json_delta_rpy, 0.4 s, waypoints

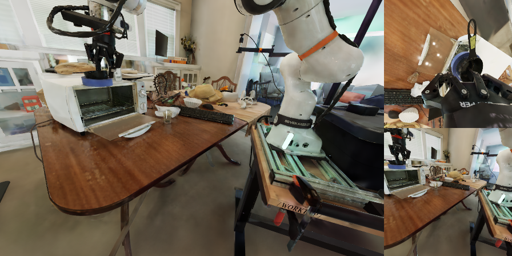R 774 198 247, 18 4 -98, 96 20 18, 49. Camera 263 657 310, 24 -87 -43, -95 -30 7

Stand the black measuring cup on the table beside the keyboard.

{"arm": {"position": {"x": -2.6, "y": -0.7, "z": 0.7}, "rotation": {"roll": 0.0, "pitch": 0.2, "yaw": 0.0}, "grip": 0.51}}
